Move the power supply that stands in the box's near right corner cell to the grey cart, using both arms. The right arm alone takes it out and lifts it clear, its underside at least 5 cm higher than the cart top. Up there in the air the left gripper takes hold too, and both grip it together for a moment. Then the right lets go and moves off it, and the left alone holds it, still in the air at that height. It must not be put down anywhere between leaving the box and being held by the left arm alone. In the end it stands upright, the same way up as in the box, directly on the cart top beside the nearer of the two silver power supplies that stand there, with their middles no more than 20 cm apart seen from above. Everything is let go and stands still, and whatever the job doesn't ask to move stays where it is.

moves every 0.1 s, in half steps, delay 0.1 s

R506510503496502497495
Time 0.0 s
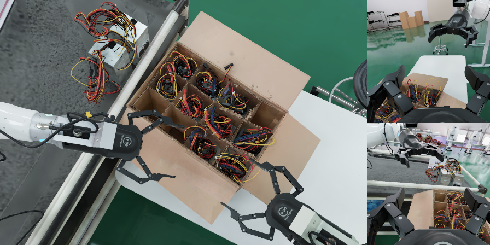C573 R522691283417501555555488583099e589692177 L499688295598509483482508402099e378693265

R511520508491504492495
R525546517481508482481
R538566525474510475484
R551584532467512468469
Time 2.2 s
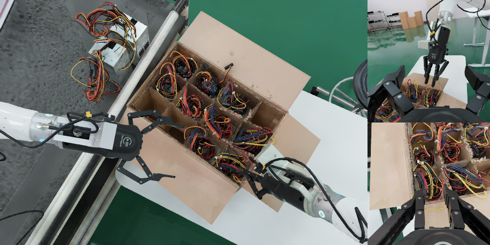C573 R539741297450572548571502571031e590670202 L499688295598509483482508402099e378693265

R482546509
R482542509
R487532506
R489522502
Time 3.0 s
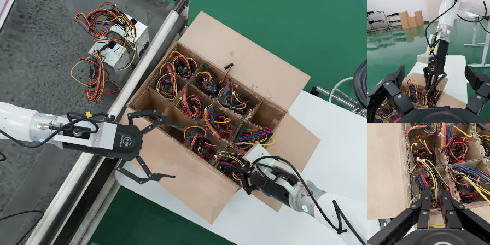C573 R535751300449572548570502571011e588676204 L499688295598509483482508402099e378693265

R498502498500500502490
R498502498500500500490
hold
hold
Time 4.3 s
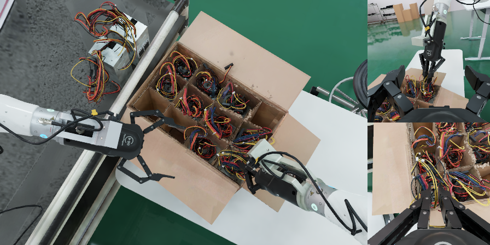C573 R536736299449572547570503571011e589667207 L499691295596518480478508403099e379687269

R498360512508500503490 L496502509509506518500
R498360510507500505490e495410505 L497508508509506518500
R496360509507500505490e492404501 L501506504509508518500e519444530
R499360508508500503490 L501506504507508519500e519438530
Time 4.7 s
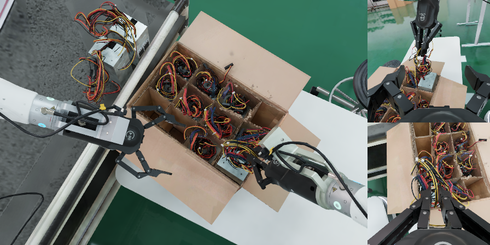C573 R537711299448570549571504571011e588652209 L498693297592532477473509404099e382678275

R495360507508500503490 L501500506507506519500
R493364505508500503490 L501502506509506518500
R493362505508500503490 L499506504509508518500
R474380489507494505490 L501506504507508519500
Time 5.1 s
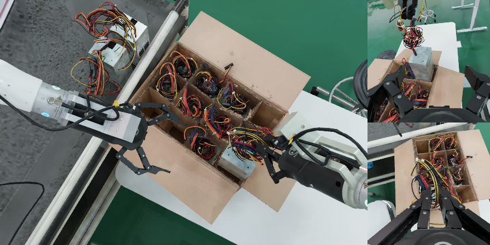C573 R537686299446568551571503570011e584635209 L498695298586545475468509406099e387667281

R452398473509490508490 L501506504509508520500
R441436465509486508490 L503500505509508518500
R442462463509484508490 L501500504507506516500
R453478469507488505490 L504498503506506511500
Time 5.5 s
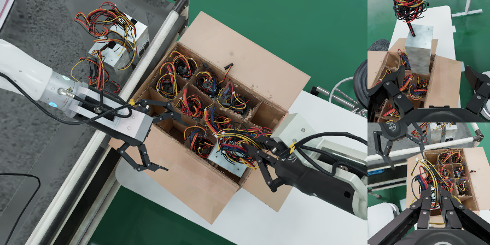C573 R528671293440563548565503576011e580622205 L497697299577558474462509408099e393654284

R459478478507490505490e507490475 L502498500504504509500
R472480489505492505490e500484478 L502498500503502507500
R482478497505496505490 L502498500501502504500e512470500
R491482503 Le508478499
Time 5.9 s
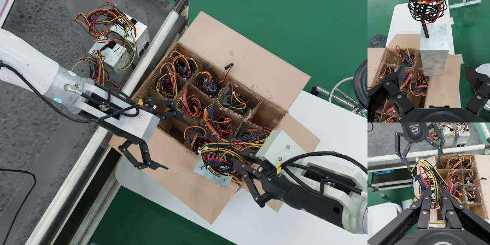C573 R521670287435561545559504581011e582622201 L497698300573563473459508409099e396647285

R495484505 L504494501
R497484506 L502496500
R497484506
R497484506
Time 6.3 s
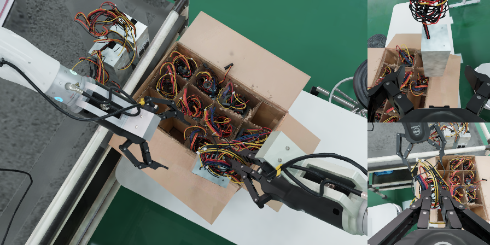C573 R521670287434561545559504581011e582622200 L497697300573563473459509409099e396645284

R497484506
R497488506
R499492504
R500496502
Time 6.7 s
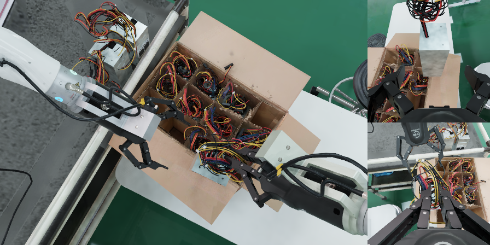C573 R520668288434560546559503581011e582622200 L497697300572564473459508409099e397645284

hold
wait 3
L513512496
L523522494500498498500
L537538488
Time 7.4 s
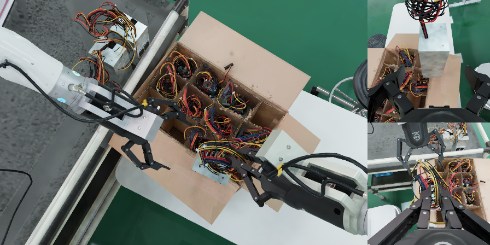C573 R520668288434559546559503581011e582622200 L499699299572564473459509409099e396646284

L547546488499496496500
L551548487
L547546486e505514505
L534534490e509504504
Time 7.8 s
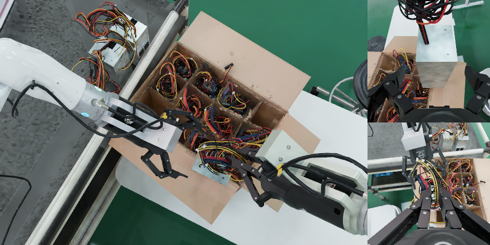C573 R520668288434559546559503581011e582622200 L509707297574562474461509408099e395651285

L524520490
L513508496500500500460
L503506496500502500460
L500502500500500500460
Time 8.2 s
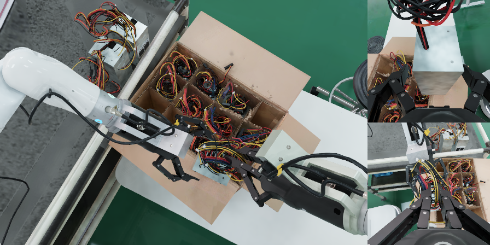C573 R520668288434559546559503581011e582622200 L513711295574562474461509409080e396652285

L500502500500500500460
L500500502500500500460
L500500502500500500460
L500500502500500500460
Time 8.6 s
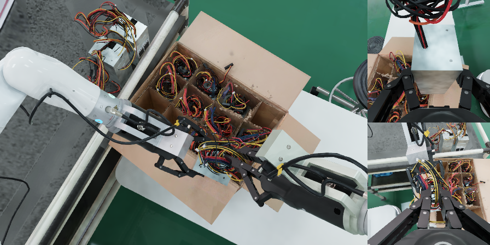C573 R520668288434559546559503581011e582622200 L513711295574562474460509409063e397652285

hold
hold
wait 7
R500500500498500498528
R500500500498500498528
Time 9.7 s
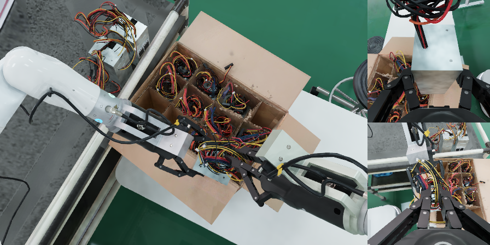C573 R520667288434559546559503581014e582621200 L513711295574562474460509409063e397652286

R500502500500502500522
R502510498498502500506 L507490497
R504506499 L507490497
R502506500 L504492499
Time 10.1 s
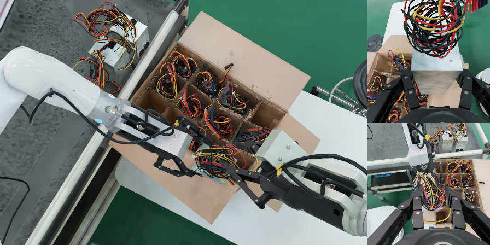C573 R520667288434559547559502581038e582621199 L512712295573563474460509409063e397652286

R502506498 L504494499
R517502485502502502510 L502496498
R532500471505504507510
R553492455508506512523
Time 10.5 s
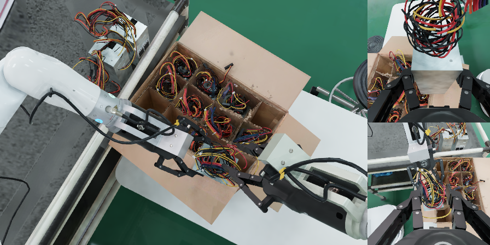C573 R522668286434559547560502580043e584623197 L513711295574562474460509409063e397652286

R565488443512506514518
R553492453508506512518
R534494470505504507510e512514447
R511496484504502503505e503498472
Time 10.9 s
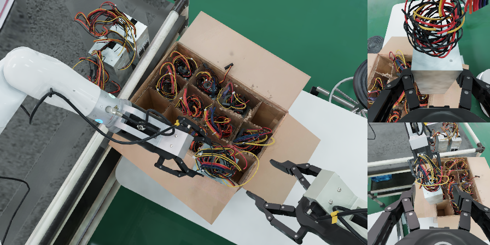C573 R533667277432551553562502578067e591631184 L513711295574562474460509409063e397652286

R503494496
R498494500
R500494502
R500496500
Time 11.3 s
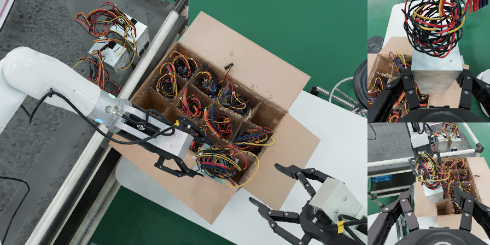C573 R534667276432550554563502578070e591631180 L513711295574562474460509409063e396652285

R500496500
R500496500
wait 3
L489498502500498500490
L477498502498496500490
L450494505494492501490
L428492507492490501490
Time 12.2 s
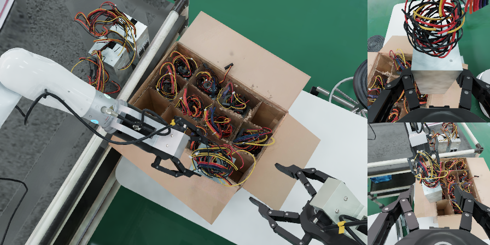C573 R534666276432549554563502577070e591631180 L510711295574562474462508408063e393652284

L398490514490484500490
L379490519488478500490
L365490524486470498490
L363492526484464497490
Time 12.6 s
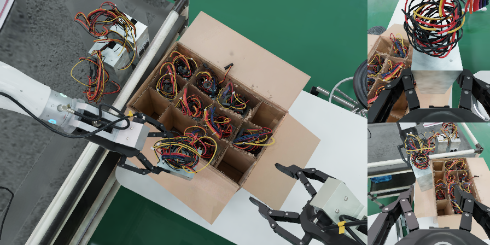C573 R534666276432549554563502577070e591631180 L489709297577560479473501404063e379653275

L360496530486460498490
L362498532490460498490
L362500534494460499490
L363502538498460500490
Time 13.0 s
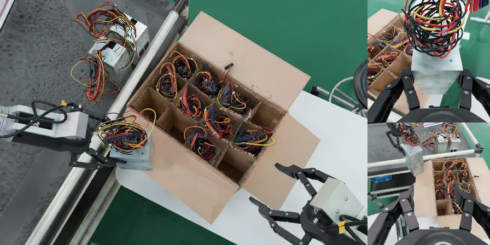C573 R534666276432549554563502577070e591631180 L462707303582557495499493400063e362656258

L364504544500458500490
L366504547500456500490
L367508551500456500490
L370510556500456500490
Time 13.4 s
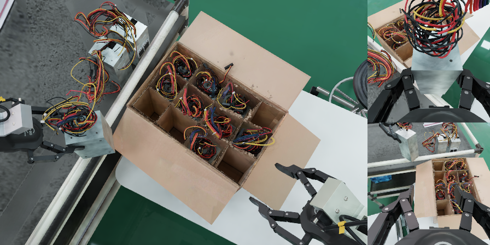C573 R534666276432549554563502577070e591631180 L436707312580557519528493404063e353659242

L376514565498458500490
L381514572498458500490
L393518584500460502490
L402522592500462502490e497488491
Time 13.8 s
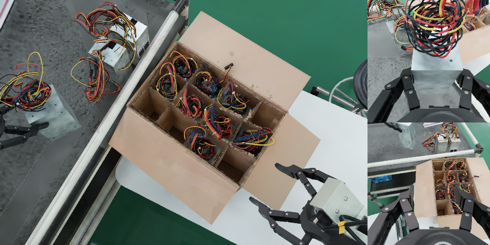C573 R534666276432549554563502577070e591631180 L411709326571557542555492417063e350661233

L427532603500468500490e504482513
L449542605498472500490
L485550605496480501490
L509546607498486502490
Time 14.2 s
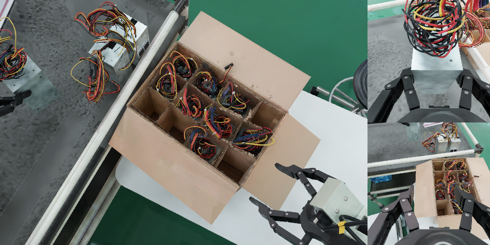C573 R534666276432549554563502577070e591631180 L396715347559556557573493432063e351659236

L532554593500490500490
L542560581500494500490
L537562551
L532558536498500502490
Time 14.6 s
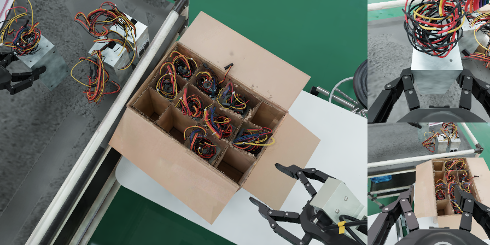C573 R534666276432549554563502577070e591631180 L401725365555556562578493438063e355659246

L521544518
L513532506
L506518501
L502512498
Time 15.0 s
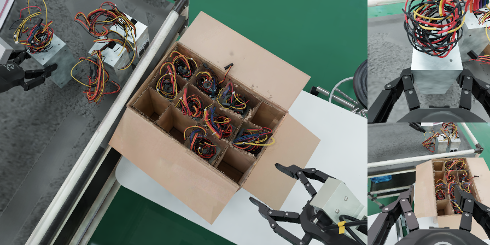C573 R534666276432549554563502577070e591631180 L404731369555556562578493438063e357660251

L500506498
L500504498
L500506498
L502504498
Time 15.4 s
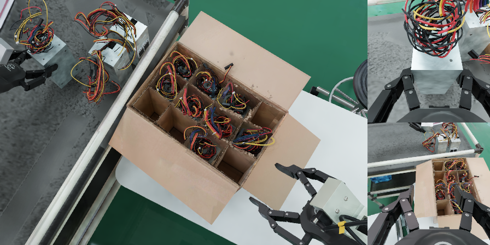C573 R534666276432549554563502577070e591631180 L404732369555557562578493438063e358660252

hold
hold
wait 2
L500512500
L500522500
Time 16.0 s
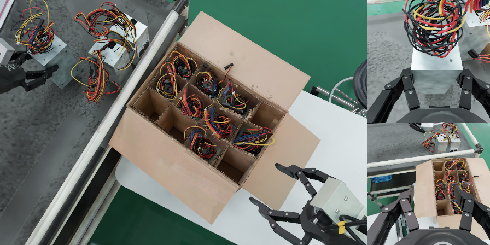C573 R534666276432549554563502577070e591631180 L405733369555557561578493437063e358660252

L498524500
L498520500
L498516502
L498510500
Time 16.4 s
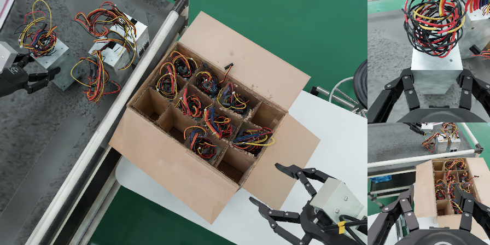C573 R534666276432549554563502577070e591631180 L405737369555557561578493437063e358661253

L498510500
L500512500
L500516500
L498510502
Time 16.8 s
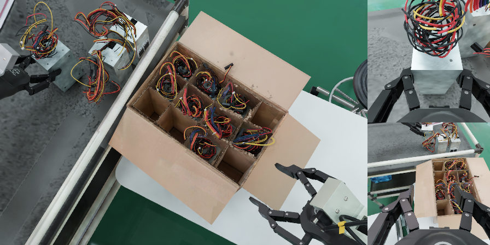C573 R534666276432549554563502577070e591631180 L405739369555557561578493437063e358661253

L498504502
hold
hold
hold
L500500500500498500530
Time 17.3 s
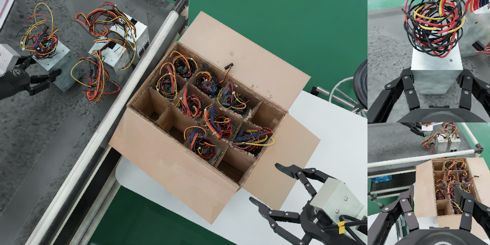C573 R534666276432549554563502577070e591631180 L404740369555557561578493438063e359662253

L500500500500498500530
L496502497500500500526
L493508495498500502509
L497508495
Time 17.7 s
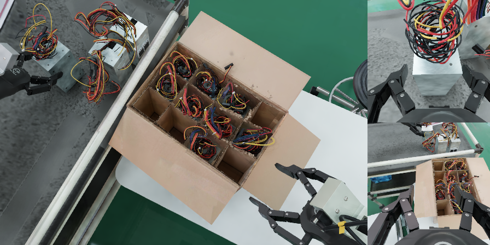C573 R534666276432549554563502577070e591631180 L405739370555556562578492438092e358662253

L501506496
L502504498
hold
L494494491
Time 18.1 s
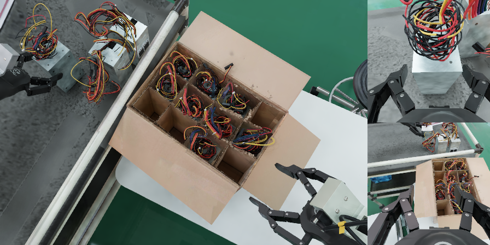C573 R534666276432549554563502577070e591631180 L405739369554557562578492438092e358661253

L487484483
L469464468
L455448457
L448440452
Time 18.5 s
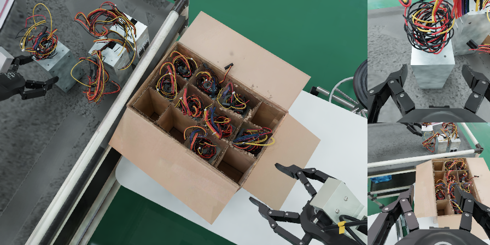C573 R534666276432549554563502577070e591631180 L402735364555557561578492438092e356660249

L446440452
L460454464
L472470477
L488486488
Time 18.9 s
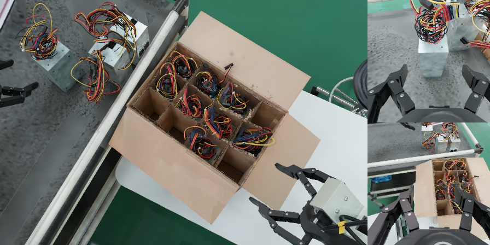C573 R534666276432549554563502577070e591631180 L394725356554557561578492438092e352658240

L495494495
hold
hold
hold
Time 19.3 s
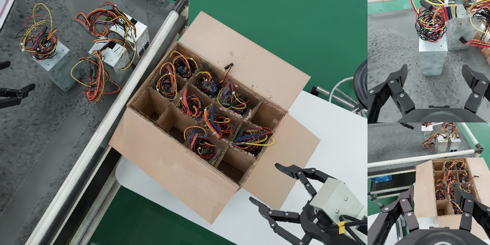C573 R534666276432549554563502577070e591631180 L393724355554557562578492438092e352658239

hold
hold
hold
hold
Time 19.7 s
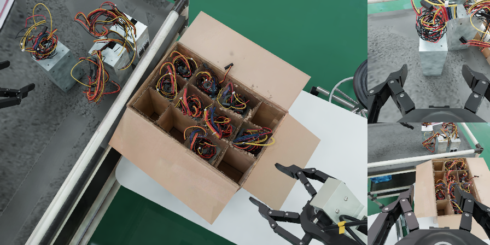C573 R534666276432549554563502577070e591631180 L393724355554557562578492438092e352658239

hold
hold
hold
hold
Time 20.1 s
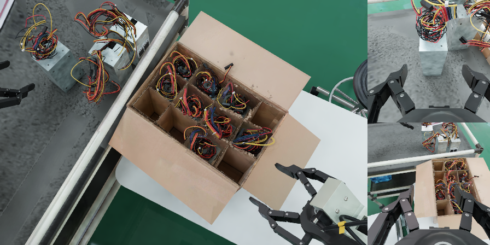C573 R534666276432549554563502577070e591631180 L393724355554557562578492438092e352658239

hold
hold
hold
hold
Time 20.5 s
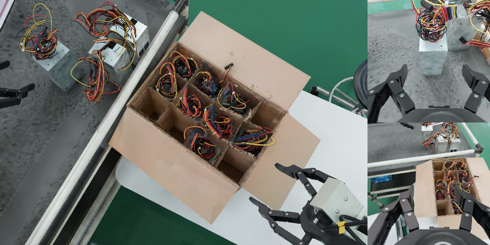C573 R534666276432549554563502577070e591631180 L393724355554557562578492438092e352658238

done
